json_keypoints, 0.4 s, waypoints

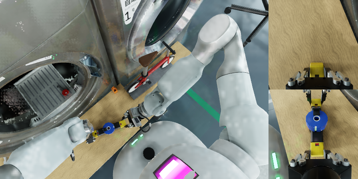R 314 -5 262, 18 47 -86, 94 -34 1, 37. L 377 166 262, 0 2 -100, 94 -34 -1, 36. Camera 203 13 1180, 23 -20 -95, -66 -75 0
{"right": {"points": [291.9, -62.2, 365.2, 286.9, 4.5, 261.6, 340.1, -14.9, 262.0]}, "left": {"points": [377.3, 163.0, 381.6, 403.7, 155.9, 261.4, 350.6, 175.2, 261.8]}}

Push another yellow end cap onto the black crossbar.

{"right": {"points": [291.9, -62.2, 365.0, 294.4, 1.9, 261.5, 332.7, -12.1, 261.9]}, "left": {"points": [374.6, 157.7, 381.1, 393.9, 153.0, 260.9, 355.1, 167.1, 261.3]}}
